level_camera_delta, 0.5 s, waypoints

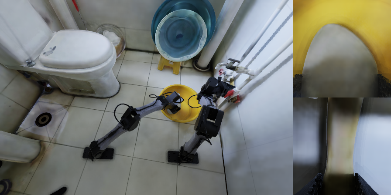R 560 704 488, 100 0 4, 0 -99 12, 36. L 230 950 489, 47 83 30, 54 -1 -84, 81. Camera 972, 0 86 52, 100 -1 0

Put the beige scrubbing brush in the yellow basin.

R499503499498500501491 L514506504504501496513
